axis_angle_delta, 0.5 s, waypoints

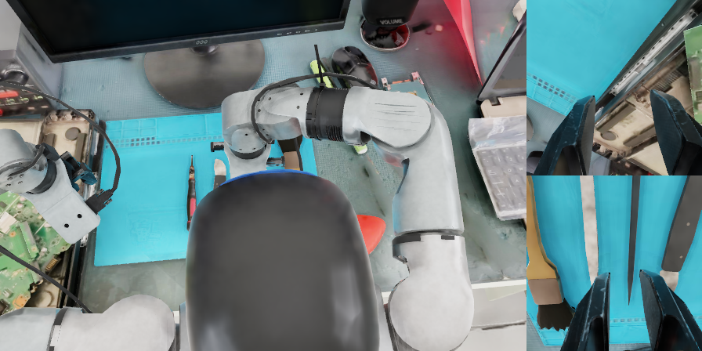R 267 20 49, 3 1 -100, 3 100 1, 19. L 245 268 88, 21 -9 -97, -51 84 -19, 36. Camera -27 22 682, 42 -4 -91, -8 -100 0

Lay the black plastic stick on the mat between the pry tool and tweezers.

right position: -0.4 -3.3 4.0; rotation: 0.34 0.83 0.44 1.2; gripper: 2.0
left position: 0.0 0.0 0.0; gripper: 3.7
